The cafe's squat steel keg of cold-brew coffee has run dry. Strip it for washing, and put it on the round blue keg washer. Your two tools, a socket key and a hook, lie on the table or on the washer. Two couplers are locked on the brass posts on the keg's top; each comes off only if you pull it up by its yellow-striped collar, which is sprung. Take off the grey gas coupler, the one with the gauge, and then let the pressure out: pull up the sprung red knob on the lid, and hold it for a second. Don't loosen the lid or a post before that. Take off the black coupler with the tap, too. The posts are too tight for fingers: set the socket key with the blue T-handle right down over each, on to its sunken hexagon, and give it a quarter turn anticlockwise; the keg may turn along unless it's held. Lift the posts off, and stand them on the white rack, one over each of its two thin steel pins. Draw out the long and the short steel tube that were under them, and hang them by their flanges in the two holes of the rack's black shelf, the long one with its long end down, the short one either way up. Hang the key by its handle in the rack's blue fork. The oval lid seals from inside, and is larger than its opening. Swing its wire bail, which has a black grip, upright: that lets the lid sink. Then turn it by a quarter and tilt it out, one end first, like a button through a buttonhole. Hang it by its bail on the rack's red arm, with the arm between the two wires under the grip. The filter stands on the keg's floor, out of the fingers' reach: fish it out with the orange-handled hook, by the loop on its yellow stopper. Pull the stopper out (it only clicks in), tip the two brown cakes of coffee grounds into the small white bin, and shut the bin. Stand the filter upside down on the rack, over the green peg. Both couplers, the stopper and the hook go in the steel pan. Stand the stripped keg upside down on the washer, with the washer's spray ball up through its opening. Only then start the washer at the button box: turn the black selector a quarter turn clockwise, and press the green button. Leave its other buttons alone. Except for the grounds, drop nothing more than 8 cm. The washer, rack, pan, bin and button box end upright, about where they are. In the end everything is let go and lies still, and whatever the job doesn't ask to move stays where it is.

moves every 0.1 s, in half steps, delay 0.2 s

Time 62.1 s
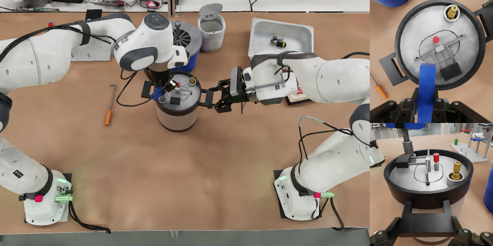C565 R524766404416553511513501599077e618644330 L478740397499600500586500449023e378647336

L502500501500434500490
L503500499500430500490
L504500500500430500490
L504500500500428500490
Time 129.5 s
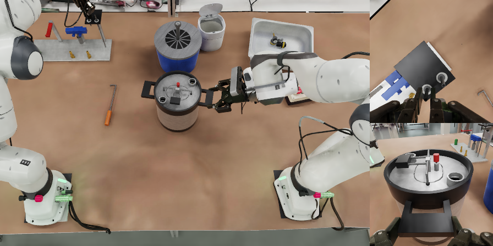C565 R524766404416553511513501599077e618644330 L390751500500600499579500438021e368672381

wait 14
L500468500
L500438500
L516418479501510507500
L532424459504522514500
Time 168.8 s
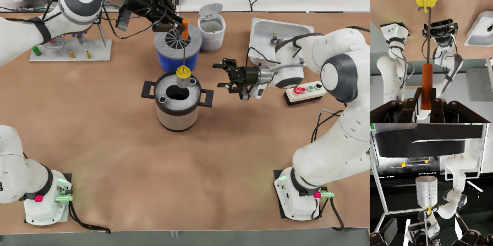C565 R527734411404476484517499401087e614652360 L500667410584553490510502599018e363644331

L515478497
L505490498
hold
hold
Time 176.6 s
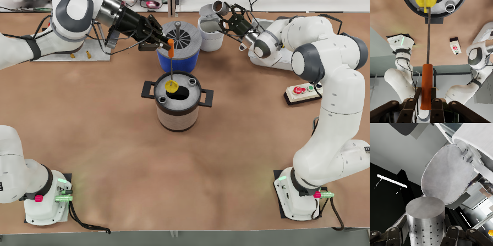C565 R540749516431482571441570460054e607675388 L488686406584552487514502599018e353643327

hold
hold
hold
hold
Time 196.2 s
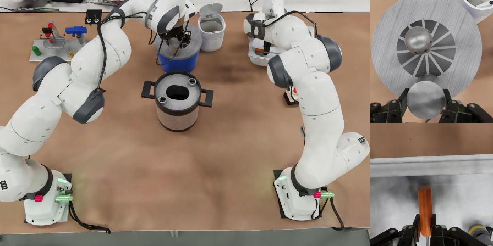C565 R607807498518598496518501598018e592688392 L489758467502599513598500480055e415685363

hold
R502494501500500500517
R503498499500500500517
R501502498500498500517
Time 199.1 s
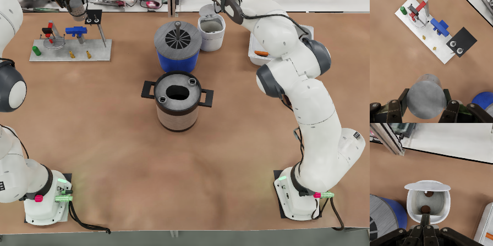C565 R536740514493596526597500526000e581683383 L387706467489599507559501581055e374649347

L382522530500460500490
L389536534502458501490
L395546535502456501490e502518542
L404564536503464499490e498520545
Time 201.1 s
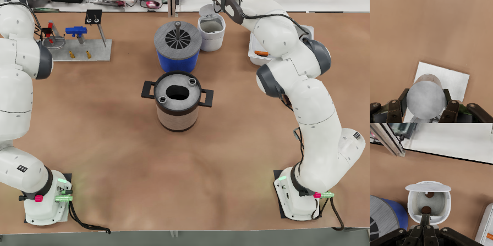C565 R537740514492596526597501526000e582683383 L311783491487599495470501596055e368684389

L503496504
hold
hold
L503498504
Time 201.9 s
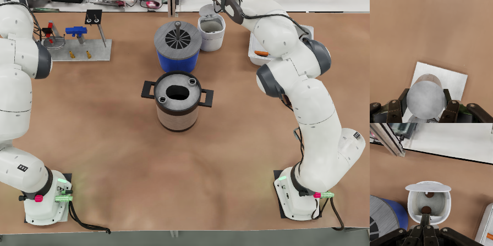C565 R537740514492596526597501526000e581684384 L312783492487599496470500596055e368685390

R492506530511504501500 L497518501
R486514561520508505500 L498536499
R480526581529510505500 L497552501
R480526581528512507500 L499554502
R483534559520508505500 L499544502
R491548541512504502500 L500536500
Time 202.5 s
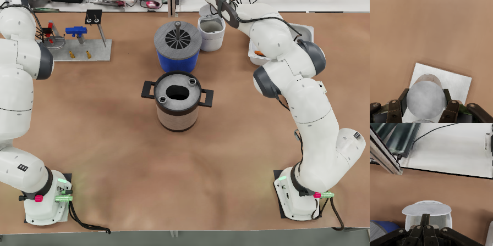C565 R533744528491589544598500519000e580689386 L311792492487599495470501595055e368688392

R497556514506502501500 L502526501
R499556493 L502522501
R504536461 L499512502
R509516443
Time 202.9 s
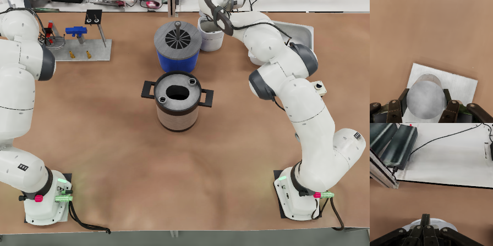C565 R533756532492587549599500517000e578692386 L311798491487599495470501595055e368690393

R512516433 L499502502500502500517
R514528439 L500502500500502500517
R512542454 L500502500500500500517
R511542460 L500502500500500500510
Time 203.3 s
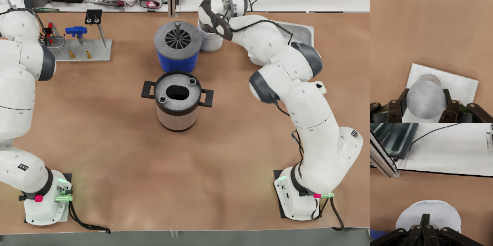C565 R534760520491587549599501517000e575683378 L311798492487599495471501596062e368691393

R508534473
R507528483
R504528493
R504528493
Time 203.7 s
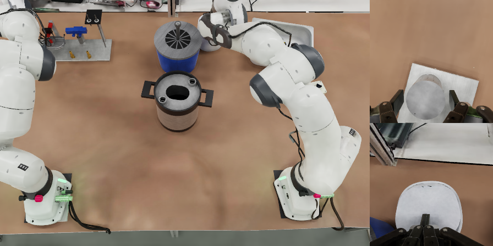C565 R535768514492587549599500517000e574680374 L311799492487599496471501596072e368691393

R503530495
R502530497
R500516500
R501504503
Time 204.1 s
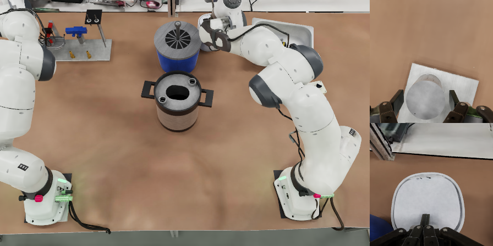C565 R536775512492587549599500517000e574680374 L311799492487599496471501596072e368691393

R503496504
R503498502
hold
hold
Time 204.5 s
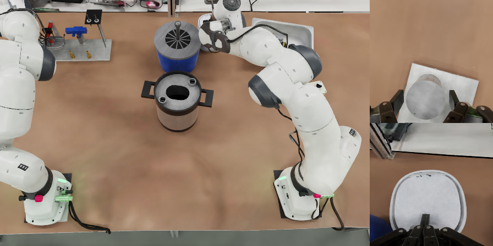C565 R536775512491587549599500517000e573681374 L311799492487599496471501596072e368691393

hold
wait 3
R500468500 L500466500
R500436500 L500434500
R503420470488504509500 L505402496
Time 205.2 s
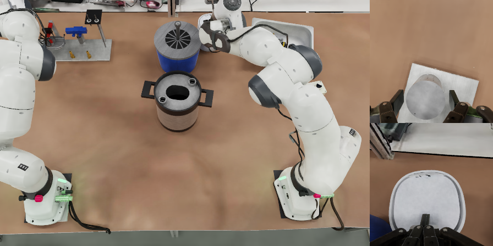C565 R536774512491586550599500517000e575678373 L311797492487599496471500596072e368689392

R511430440479510518500 L507400492
R519464405470516529500 L535430467500502488500
R520490383463520537500 L564452439499504477500
R523504373460520539500 L588478416502506467500
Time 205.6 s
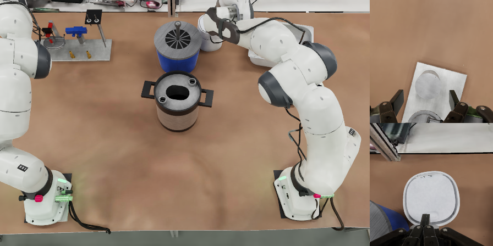C565 R537759501483591538599515508000e582668368 L314778490490599496472501596072e368679386

R522498379461520540500 L595488411505506466500
R515496383460520542519 L599498409505506466500
R512502388461520540519 L600498411503506465500
R510502396461520540540 L602494415504506463500
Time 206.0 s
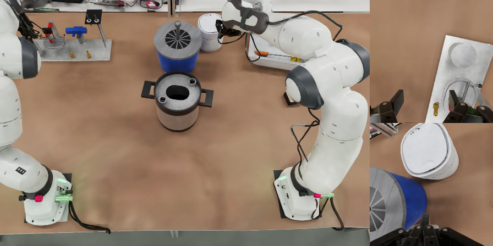C565 R541759472456589512587545480006e597655359 L336774470517598497478507597072e367662371

R508500399461520540538 L603494418504506463500
R506500398461520540540 L607494420504506463509
R506502398462520539540 L608494425503506463509
R501502404462520539540 L609494428504506461511
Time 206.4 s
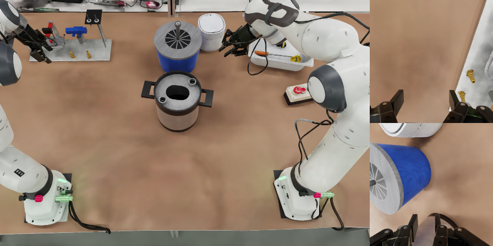C565 R542759453435576497568557455039e606650354 L355772455540592497484510598074e363653359

R499500412461520540539 L611492429504508461500
R497500420461522540529 L613490433505508462506
R498502421461522540520 L616490436504506461500
R494504421462520539511 L618492440504506461500
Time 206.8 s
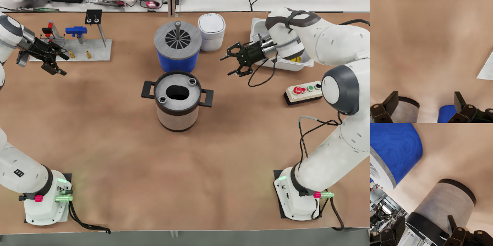C565 R542759434414551490541556428076e612648350 L378770440564577496493511599086e359649349

R493508423461520538500 L621492444504506461500
R489514430460522539500 L621492451503506458500
R486518435460522539500 L622492454503506458500
R485522441462520539500 L621494460505508459500
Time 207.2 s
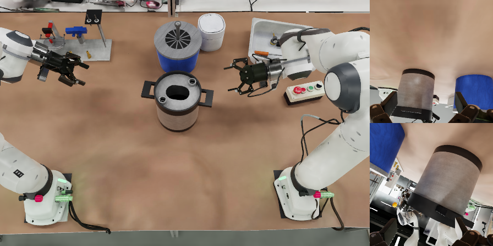C565 R540760418402521495513539409087e612649353 L404768427584555493501510600088e360648348

R484524443462520539500 L626492463505508459500
R483522452467518534500 L622490470502506460500
R486522455473516528500 L616494473501506462500e537530553
R487514470479510521500 L600492480502506467500e531530547
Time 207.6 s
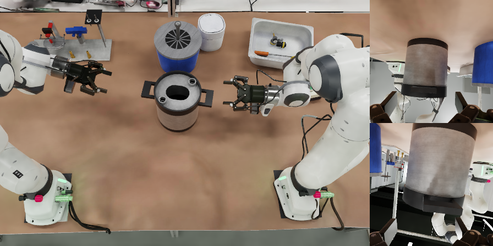C565 R537764406401491509490511401087e605656365 L433765418596524488511505599088e368652356

R491510475482508515500 L584492485502504471500
R497506489491504509500 L560494490503502479500
R498502495 L549496491501502482500
L524498498500500491500
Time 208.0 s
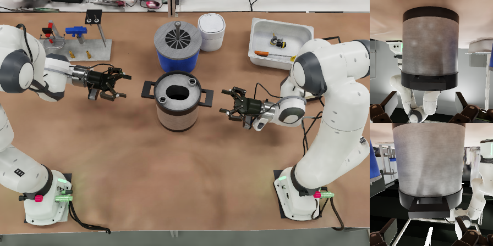C565 R535766402403482516484500401087e601661371 L448764414599507485515502599088e373657363

R498500495 L506498501
R498500495
R500500496
hold
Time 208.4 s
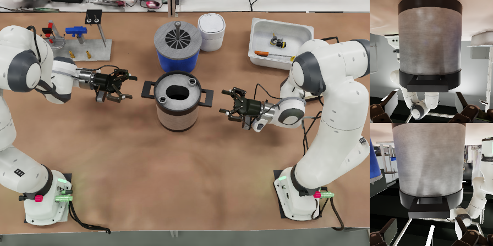C565 R535766402403482516484500401087e601662372 L451764415599503485515501599088e375659365

hold
hold
hold
hold
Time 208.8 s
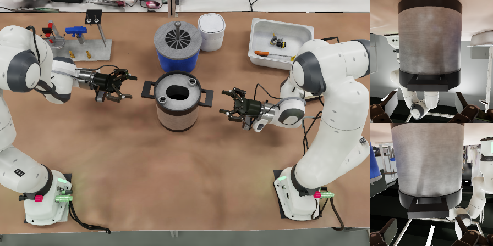C565 R535766402403482516484500401087e600661372 L451764414599503485515501599088e376659365

hold
R483498502 L520500497
R466498504 L537500495
R452496508 L549502495
R454496509 L545502498
R463494509 L538502498
R467496507 L538504498
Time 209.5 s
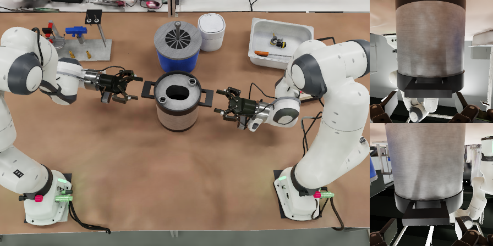C565 R527765402403482515485500401087e599661370 L459764413599503485515501599088e378659364

R479498504 L523504499
R492500502 L507502504
R503500504500502500460 L497500505500500500460
R501500503500502500460 L498500503500502500460
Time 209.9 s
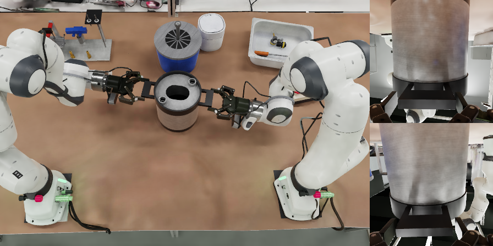C565 R523764403403483515485500401087e598660369 L464764412599503485515501599088e380659363

R500500500500502500460 L500500500500502500460
R500500500500500500460 L500500500500500500460
R500500500500500500460 L500500500500500500460
R500500500500500500460 L500500500500500500460
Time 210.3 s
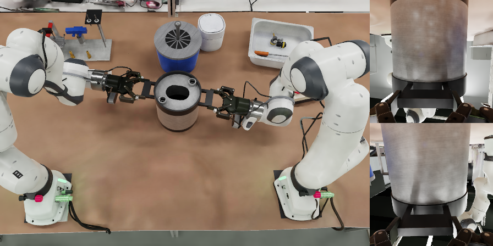C565 R523764403403483516484500401077e598660368 L464764412599504485515501599078e379659364

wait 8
R499472502 L500472500
R499444502 L500444500
R500420500 L501420498
R499420497 L502418497
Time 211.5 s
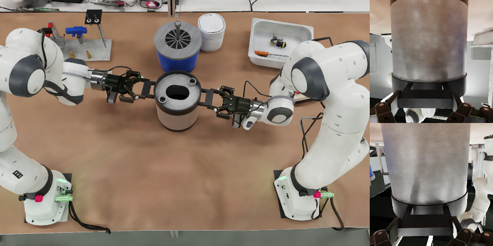C565 R523758404403483516484500401077e602656362 L464758413599504485515501599078e377656360

R498436495517500498490 L500436496515502497490
R498442495532500495490 L500442496533502493490
R498444495541500493490 L501444494541502493490
R500444491542500494490 L503442490543500492490
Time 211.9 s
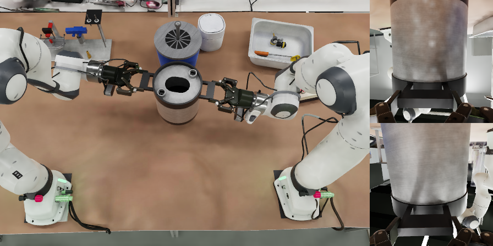C565 R523746403403483514483512402077e610648349 L464746413599503485516488598078e372651351

R500444491545500493490 L503442490543502492490
R499446493545500493490 L502444492543500492490
R501450498545500493490 L503448499543500492490
R499452502545498493490 L502450501543500492490
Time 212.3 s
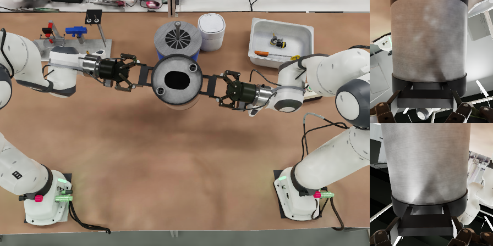C565 R523735402402485510484544412077e617645338 L464735412599503485515456589078e367647344

R500462509545498493490 L502460505543500492490
R499468511545498493490 L501464507545500493490
R499472511544498495490 L502468505544500495490
R500472512544496495490 L501468507544498495490
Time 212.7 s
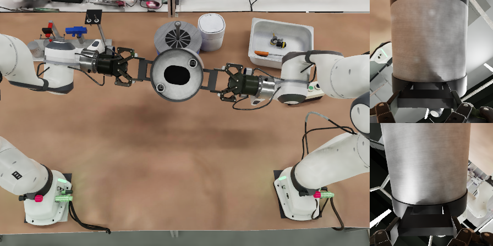C565 R523728403401488504488572431077e621644331 L464728413599502486511429569078e363645339

R501470514545496493490 L502468508545498493490
R500470516545496493490 L501470510545500493490
R500474516545498493490 L502472513545500493490
R499476518545498493490 L501474514545500493490
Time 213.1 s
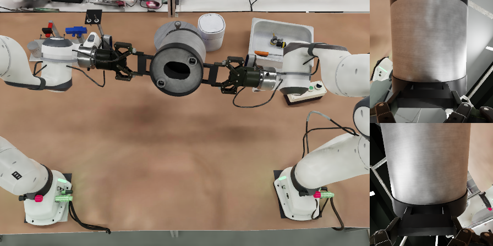C565 R523722407400492499493593463077e623644328 L464721415599502488506408538078e361645336

R499478518545498493490 L501478514545498493490
R498478520544498490490 L501478514545498493490
R498480529545496493490 L502478522544498495490
R500482537545496493490 L501478528544496495490
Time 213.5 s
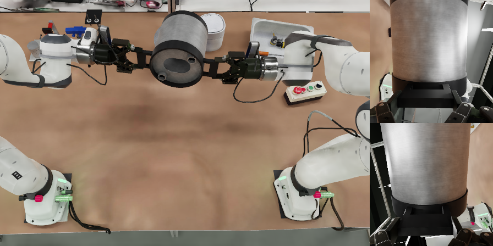C565 R523719410400497496497600491077e623644327 L464718418599501490502400509078e361644335

R500492548544494495490 L500486537543494497490
R499500555544494495490 L500494541543494497490
R500504562546492496490 L500498548545494498490
R500502562546494496490 L502498549546494496490
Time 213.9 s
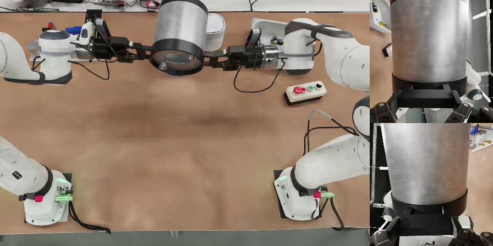C565 R523716419400503493501597524077e621644331 L463715425600500493499403476078e361645337

R501500560546494496490 L502498549544494495490
R499500559544494495490 L501498547544494495490
R498500561544494495490 L500498548544494495490
R498502561546494496490 L500500548545494498490
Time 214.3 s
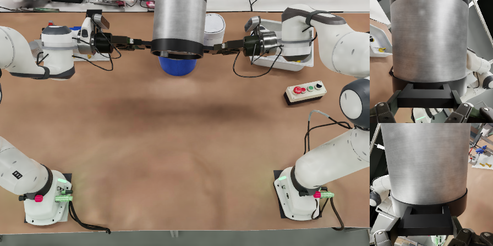C565 R523717431401508491502583555077e617645341 L463716435600499497498416445078e365646342

R500508566544494499490 L502504554544494499490
R500512573543492501490 L502504558544492499490
R499516580545492502490 L501508560544492499490
R498516577545492502490 L501508560546492500490
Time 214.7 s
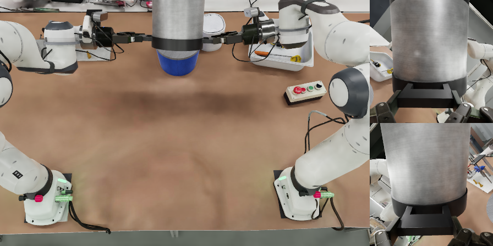C565 R523719445401513490500560580077e613648351 L463718445600499501500439421078e368649349

R500514573545492502490 L502506558546494500490
R500512573545492502490 L503508557544492499490
R499512575543492501490 L503510557544492499490
R499512575545492502490 L502510558544494499490
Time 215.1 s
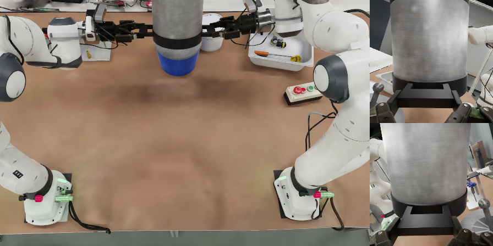C565 R523723460402516489494530595077e609654364 L463722457600499506505469405078e372653356

R499512580537492503490 L502510563537494500490e508528543
R500514582530492503490 L503512564531492499490e507530545
R498518586517490503490 L502514565517492498490
R500518590503490502490 L503514568504492497490
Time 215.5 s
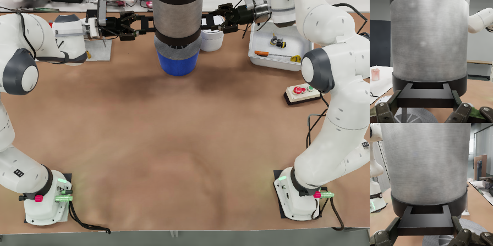C565 R522728478402518488488501599077e606666378 L463727471599498512512498401078e376660365

R501514576499492502490 L504510559501492498490
R500508557499492502490 L503504543
R500496525 L503494520
R500492509 L503488506
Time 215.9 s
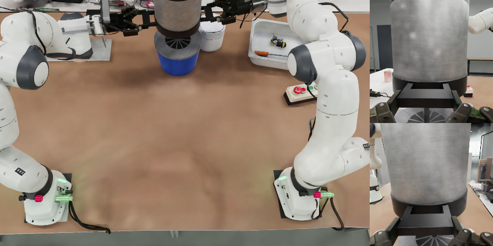C565 R522732491403518484484500599077e605677389 L463732481599498516516499401078e378664371

R502492497 L504488497
R502492497 L503488495
R502492497 L503488495
R502492497 L503488495
R502496497 L502492497
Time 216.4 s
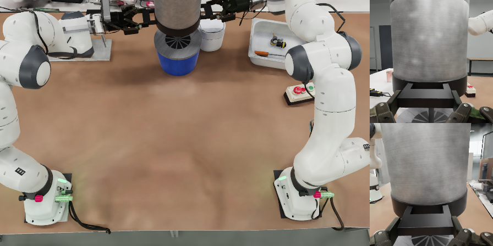C565 R522731493403518483483500599077e605680391 L463731482599498517517499401078e378665372

L501498498
hold
hold
hold
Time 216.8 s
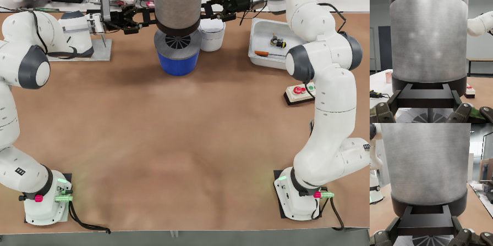C565 R522731492403517483483501598077e605681392 L463730482599497516516499401078e378666373

hold
R500524500 L499522502
R500548500 L499548502
R500566500 L499566502
R499562502 L501560503
R501554503 L501552503
R501554503 L500554504
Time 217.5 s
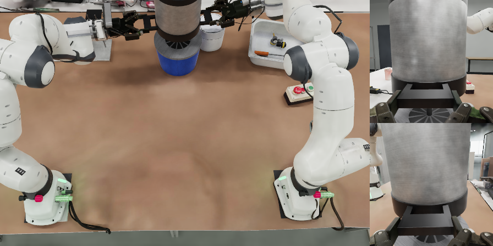C565 R522743492403518482482501598077e605684394 L463742481599498515515499401078e380670376

R501558503 L500558504
R500558504 L500558504
R498546503 L500546504
R498536503 L500536504
